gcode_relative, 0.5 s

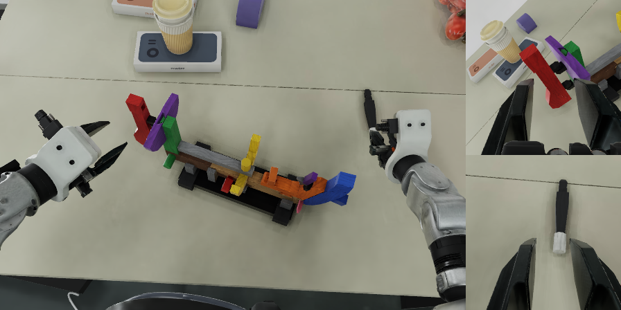R 422 -234 59, 82 22 -53, 24 -97 -3, 24. L 283 180 202, 81 -45 -39, -58 -70 -41, 32. Camera 62 -18 683, 41 6 -91, 14 -99 0

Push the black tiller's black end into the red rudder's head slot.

T1 G91 G1 X1.0 Y-3.9 Z-12.5 A-0.2 B0.5 C-3.1 S24.3
T2 G91 G1 X-3.5 Y1.0 Z-1.6 A0.5 B-0.8 C-1.0 S32.0
